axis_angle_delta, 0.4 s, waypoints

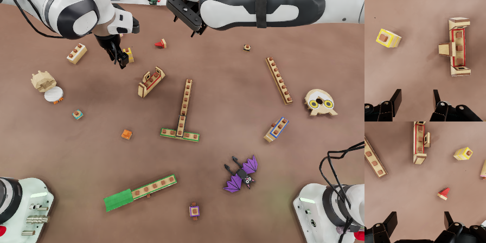R 608 -16 229, 22 23 -95, 53 79 31, 78. L 503 239 147, 4 2 -100, -67 -74 -4, 53. Camera 5 1 790, 37 -2 -93, 2 -100 3

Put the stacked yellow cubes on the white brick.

right position: 0.0 0.0 0.0; gripper: 7.9
left position: 5.4 3.1 1.4; rotation: -0.17 0.26 -0.95 7.1; gripper: 5.4
